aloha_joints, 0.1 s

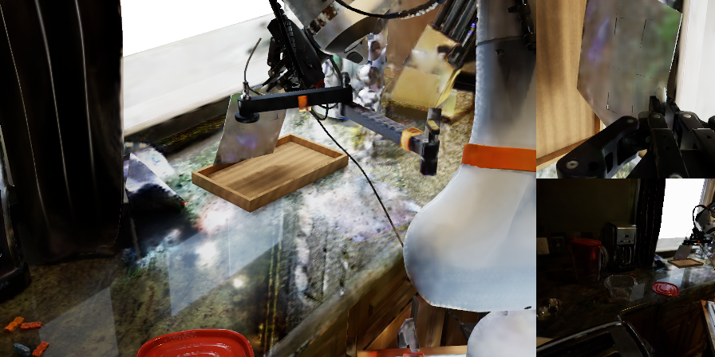R joints -91 22 15 -105 55 156 9, 740 209 189, 47 53 -70, 48 51 71, 9. Camera -516 288 615, 89 -5 -45, -6 -100 0
[-1.584, 0.386, 0.265, -1.827, 0.966, 2.717, 0.150, 0.10]

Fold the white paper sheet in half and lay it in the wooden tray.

[-1.560, 0.424, 0.250, -1.778, 0.932, 2.749, 0.203, 0.00]
